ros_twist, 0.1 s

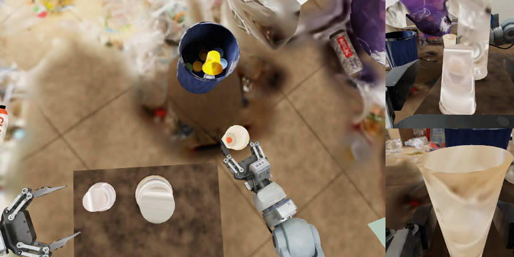R 392 -210 122, 87 43 -26, 46 -89 7, 53. L 229 142 242, 34 -94 -4, -94 -34 0, 91. Camera 300 -3 865, 14 -15 -98, -2 -99 15

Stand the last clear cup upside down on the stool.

right_twist: {linear: {x: -0.006, y: -0.005, z: -0.009}, angular: {x: 0.00, y: 0.00, z: 0.00}}
right_gripper: {position: 0.051}
left_twist: {linear: {x: 0.000, y: 0.000, z: 0.000}, angular: {x: 0.00, y: 0.00, z: 0.00}}
left_gripper: {position: 0.092}
